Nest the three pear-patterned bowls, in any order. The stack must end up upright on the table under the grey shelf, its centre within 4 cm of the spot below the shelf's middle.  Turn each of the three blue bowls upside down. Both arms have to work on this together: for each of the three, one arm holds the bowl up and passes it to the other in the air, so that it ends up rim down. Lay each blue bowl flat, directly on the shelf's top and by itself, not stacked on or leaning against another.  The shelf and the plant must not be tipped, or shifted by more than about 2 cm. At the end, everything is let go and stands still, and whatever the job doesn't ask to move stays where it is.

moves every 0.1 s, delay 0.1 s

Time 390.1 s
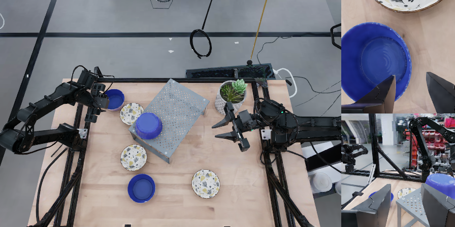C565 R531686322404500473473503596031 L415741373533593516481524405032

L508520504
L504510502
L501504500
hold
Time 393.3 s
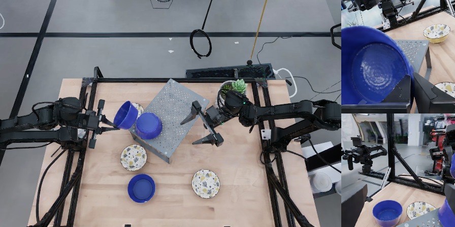C565 R507685320413499451451503587080 L445696329592537493483525405002

L544471458473510480498
L544473458472510481498
L545475460472510484498
L544477461472510485498
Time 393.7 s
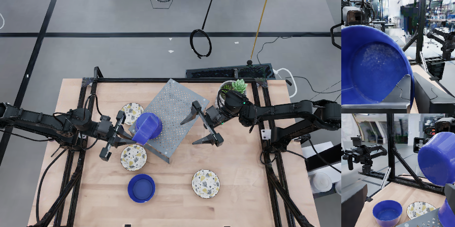C565 R507686320413499451451503587080 L464686312596503472472496404002

L534483471478508490498
L524488479484506493498
L513495491492503497498
L504498497497501498498
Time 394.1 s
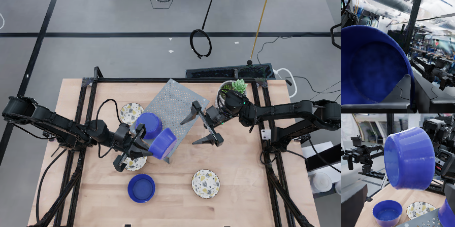C565 R507685320413499451451503587080 L480681299591479464459472413002

hold
hold
hold
hold
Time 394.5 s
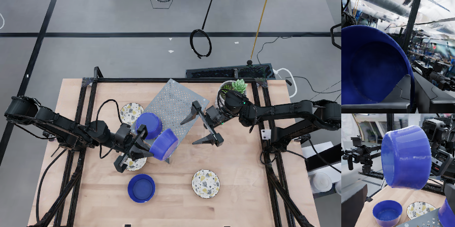C565 R507685320413499451451503587080 L481680299591477464459471414002

R492498499
R483496498499500499500
R474496494498500498500
R470497491498500498500
R475498490
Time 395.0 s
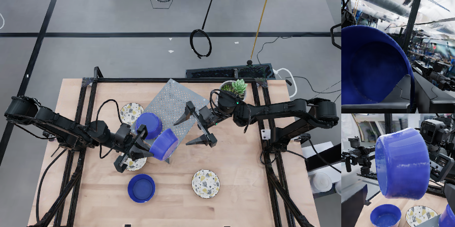C565 R501684319413500451451505587080 L481680299591477464459471414002

R482499492
R491501497
R497501499
hold
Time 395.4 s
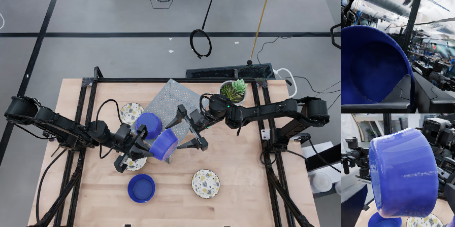C565 R493684315413500451451506587080 L481680299591477464459471414002

hold
hold
R500500500500500499460
R500500500500500499460
R500500500500500500460
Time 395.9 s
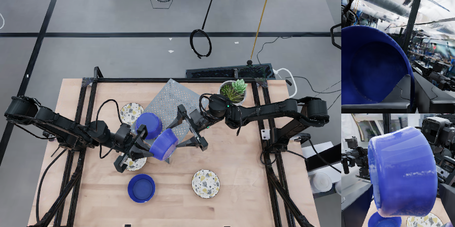C565 R493684315413501451451506587063 L481680299591477464459471414002

R500500500500500500460
R500500500500500500460
R500499500500500500460
hold
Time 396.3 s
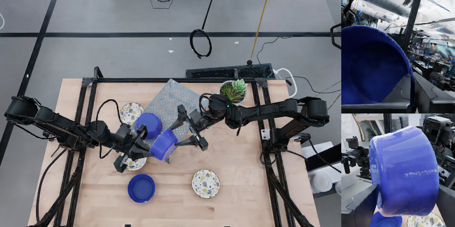C565 R493684315413501450450506587057 L481680299591477464459471414002

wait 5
L499501500500500501529
L499501500500500500529
R500500500500500500460 L489503505500500500522
R500500500500500500460 L479505509500500500505
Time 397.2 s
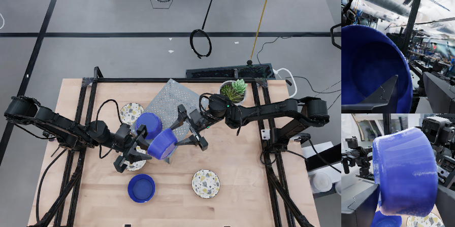C565 R493684315413501451451506587055 L480680299591477464459471414028

R500500500500500500460 L470520503504501511500
L466531495508503521500
R502504515496502492490 L475539484513504530500
R504509531492505483490 L485538478516504532500
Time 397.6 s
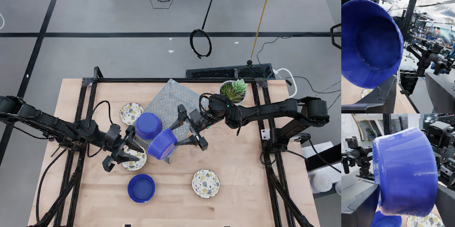C565 R493684315413501451451506587055 L470687300592492462461469413030

R507513546486508476490 L489535475519505531500
R508516552483509472490 L488537475520506530500
R509515555480510472490 L488536476522507528500
R509515554478511472490 L488535476523508527500
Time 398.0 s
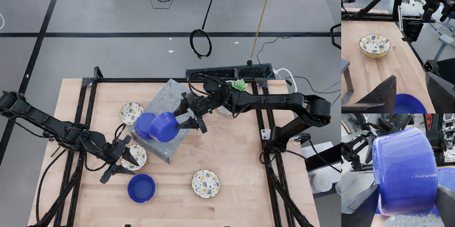C565 R496690335412523459470538587055 L463703289579546460467477408030

R508516554476512474490 L489534477525509526500
R508516554475512475490 L488535477527509525500
R508515552474512478490 L488534478528510523500
R509514552473512479490 L488533478528511522500
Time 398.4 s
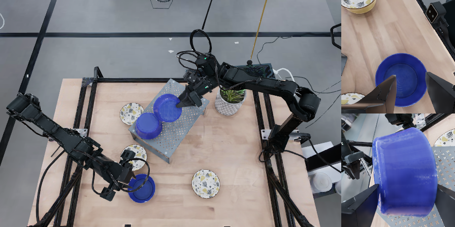C565 R499696357417542463504570571055 L459716280551582475460497408030

R509514551472512481490 L488532479528512520500
R508514550471512482490 L488531480529512519500
R507512544474511485490 L490527483526512516500
R506510538477510487490 L491523484523511514500
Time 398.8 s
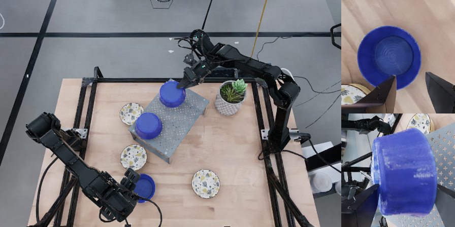C565 R502702375422549460532585542054 L455726272526597500446515417030

R503505520487505493490 L495513492513506508500
R501502506496502498490 L498503498505502502500
hold
hold
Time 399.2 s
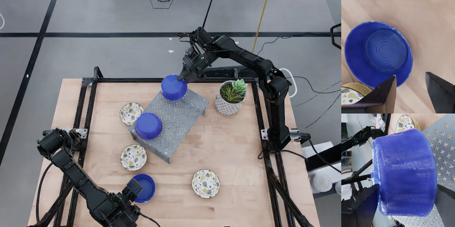C565 R503704385425550457545587521054 L453732268514597518436523427030

hold
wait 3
R500507501500500501490 L500510501
R500515501499499503490 L501519502
R500520502499499504490 L502530503
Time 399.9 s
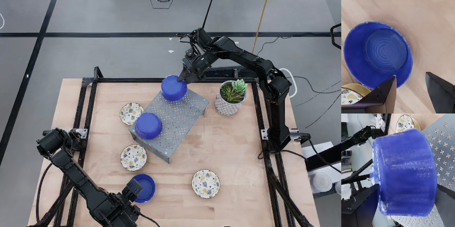C565 R503706385424549457544587521054 L453734268515597518436524427030

R500519502499499504490 L503536504
R500516502 L503530504
R500514501499500502490 L504521503
R500508500 L502510501
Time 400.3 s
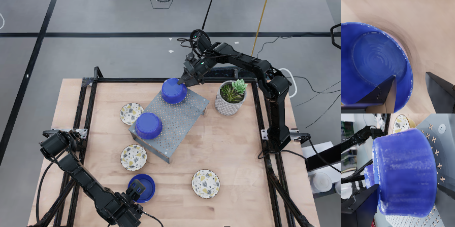C565 R504713385422545456540589520054 L454746270515597518436523427030

R500503500 L500504501
hold
hold
hold
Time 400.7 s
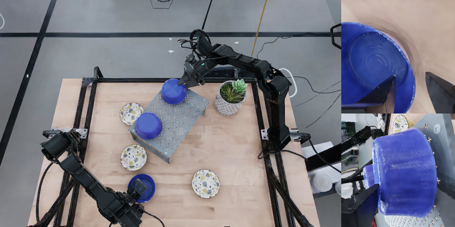C565 R504714385422544456539590520054 L455748270515597518436524427030

R500500500500500500514 L500500501500499500469
R500500500500500500513 L500501500500499500469
R500500500500500500511 L500500499500500500482
hold
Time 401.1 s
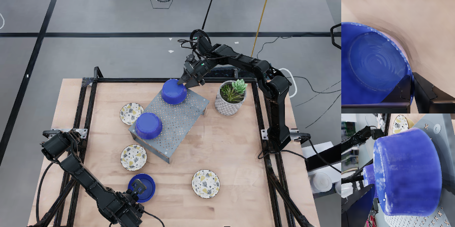C565 R504714385422544456539590520065 L454748270515597518436524427002

hold
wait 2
R508501504 L500493500
R515500509 L500486501
R519492506507497501500 L501471502498499500498
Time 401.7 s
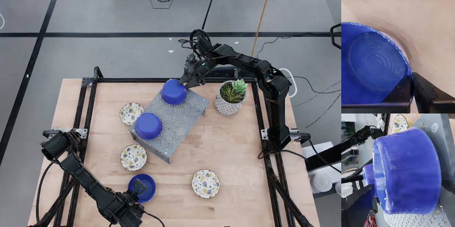C565 R505714386422544456539590519066 L455746270515597518436523427002

R519483500514494503500 L502461502496498500498
R503472482523491506500 L509457508488494497498
R487464469529490508500 L513459513481491495498
R479461461531490510500 L518464516477489493498
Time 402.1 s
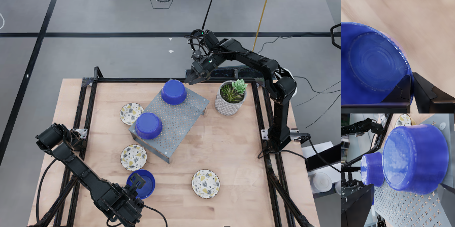C565 R511708386423548458533587537066 L456734272516598513439520423002

R480460462531490512500 L518466516476490492498
R486466461530491514500 L519468517476491491498
R490471459529492515500 L520467518477491489498
R496478455529493517500 L520466518477493487498
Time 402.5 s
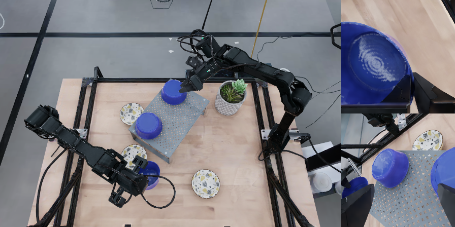C565 R502693369420550467511566574066 L463720279527595483453498412002

R500483453528494518500 L520465518478494486498
R506490450526494521500 L521463518479495484498
R510495449525494522500 L521463519480496482498
R516500446523494525500 L521462520482498479498
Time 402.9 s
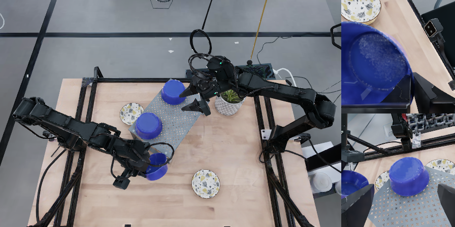C565 R502685350411539476490533594066 L471707286547579460459480411002

R519502444521494526500 L521461521483499478498
R522507444517494527500 L521461520486501477498
R524509446513494527500 L520463520488502477498
R519508459508495521500 L517468516492502480498
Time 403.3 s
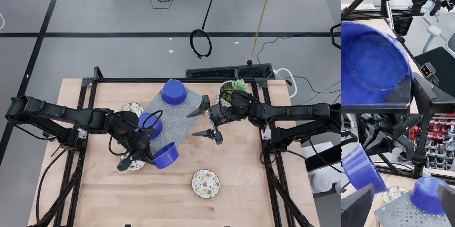C565 R511686325404508474473495596066 L481690295570545445452472417002

R514505471505496515500 L513473514494502483498
R507501486502498508500 L507486507497502491498
R503501495501499503500 L502496502
hold
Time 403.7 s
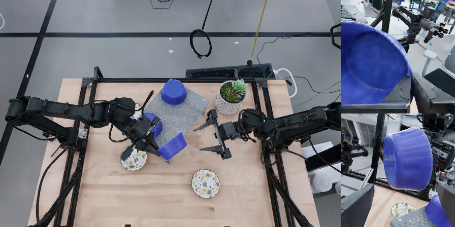C565 R516687315405492469470484594066 L486682300575527440445477420002

hold
hold
hold
R491498500500500500516
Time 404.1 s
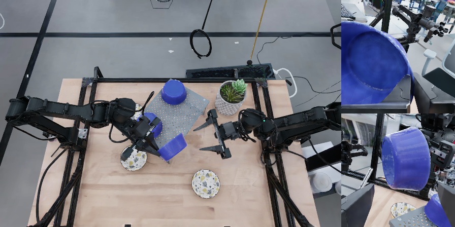C565 R516688315405492469471484594066 L486682300575528440445477420002

R483495500501499501516
R473492499502499501510
R467492497
R473494496
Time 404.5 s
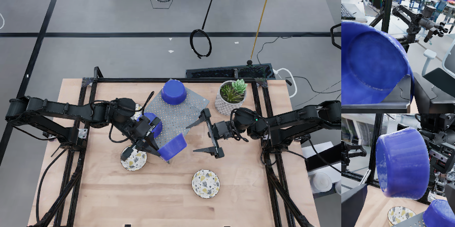C565 R508686315406492468470482594081 L486682300575527440445477420002

R480497496
R490499497
R497499500
R500500500
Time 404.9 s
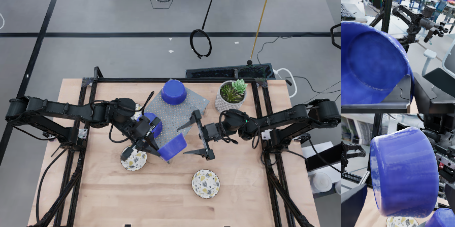C565 R501685313406492468470482594081 L486682300575527440445477420002

hold
hold
hold
hold
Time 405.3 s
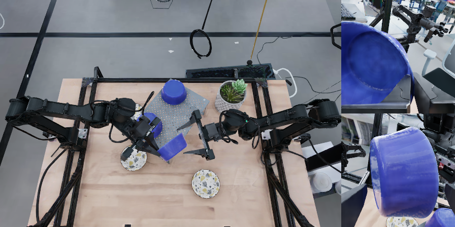C565 R501685313406492468470482594081 L486682300575527440445477420002

R500500500500500501460
R500500500500500501460
R500499500500500500460
R500500500500500500460
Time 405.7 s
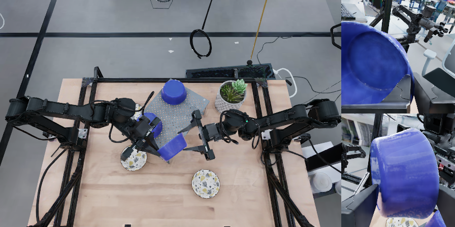C565 R501685313406491468470482594057 L486682300575528440445477420002

R500500500500500500460
R500500500500500500460
hold
hold
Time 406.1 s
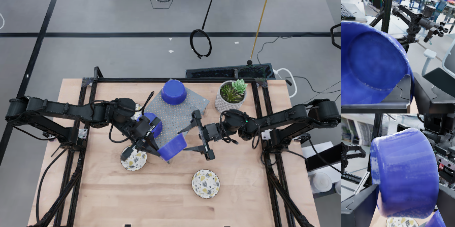C565 R501685313406492468470482594057 L486682300575528440445477420002

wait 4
L500501501500500501529
L499499501500500500529
R500500500500500500460 L495498505500500500522
R500500500500500500460 L490498507500500500505
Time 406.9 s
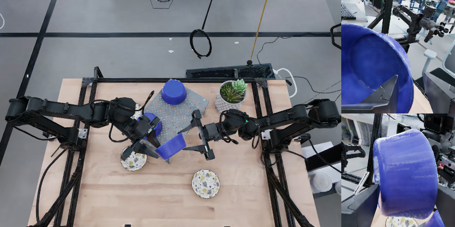C565 R501685313406492468470482594055 L485681300575528440445476420028

R500500500500500500460 L479498515501499501500
L470498520502499501500
R501503506491502495490 L466515514506496505500
R503507512482503489490 L466531506510493508500
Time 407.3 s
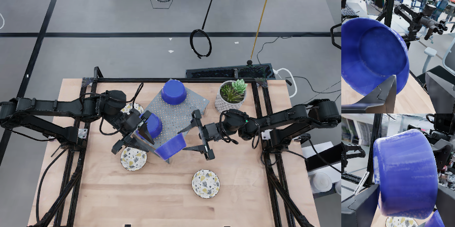C565 R501685313405492469470483594055 L476681306576530442447477418030

R504510516475505485490 L467541502514492509500
R504510517473506484490 L468542501515493509500
R505509518471508485490 L469543499517496508500
R505510519470509485490 L469544499518497508500
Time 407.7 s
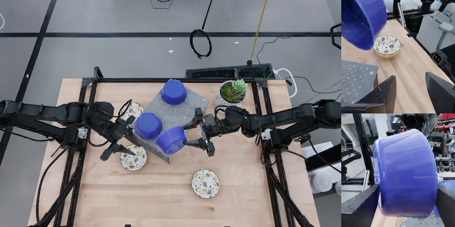C565 R503689320403503478479520596055 L463696306576549457457488411030

R505510518470510486490 L469544499520500507500
R505510518470511487490 L469543499520502507500
R505511519471512487490 L469544499522505506500
R505510519471513488490 L468544498523507505500
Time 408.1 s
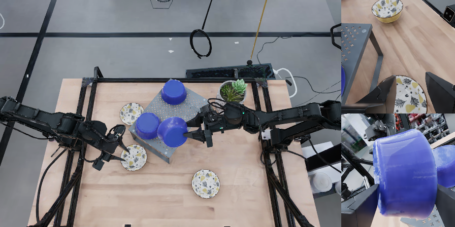C565 R505694327402517490502559581055 L450713305570566471455508411030

R506510519471515489490 L469542499522509503500
R506510518470516490490 L471539500522510501500
R505510519471517491490 L477531500518510500500
R505510519471517491490 L481526500515509500500
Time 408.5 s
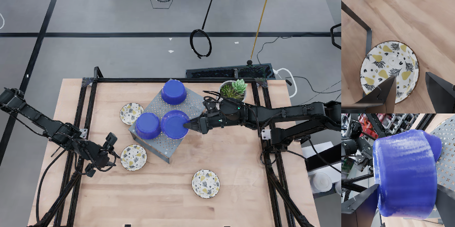C565 R507698335405531502528583548055 L438728305564575484444532424030

R506510519473518492490 L490514500508505500500
R505511518473519493490 L496505500503502500500
R505509516476518494490
R504508515479516495490
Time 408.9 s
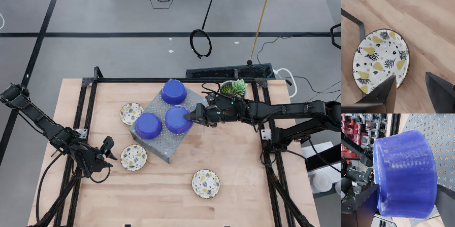C565 R509702342411543511545589512054 L435733305563576488439540431030

R502505508489509497490
R501502503496503499490
hold
hold
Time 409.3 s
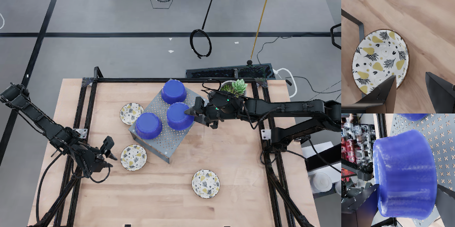C565 R510704346415550516549586488054 L435733305563576488439540431030

hold
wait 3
R499508500501500502490 L506507498
R497515502502500504490 L512513496
R497519502503499504490 L520520494499499498500
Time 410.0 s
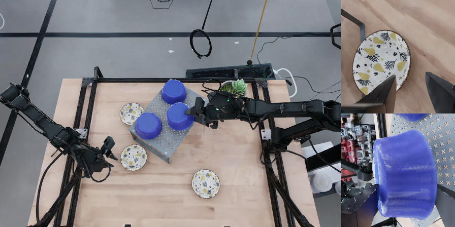C565 R510706346414549516548587489054 L436734304564576487439540431030

R497518503503499504490 L524526493
R498516503502499503490 L521521495
R498514502501500502490 L515515497
R499508501 L507508498
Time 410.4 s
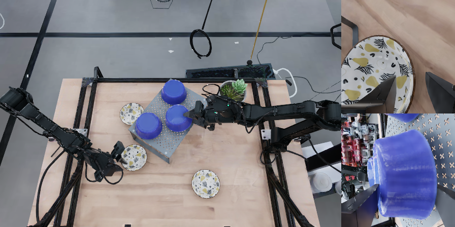C565 R509713347412544517543590492054 L444743302564576488440540431030

R500503500 L503503499
hold
hold
hold
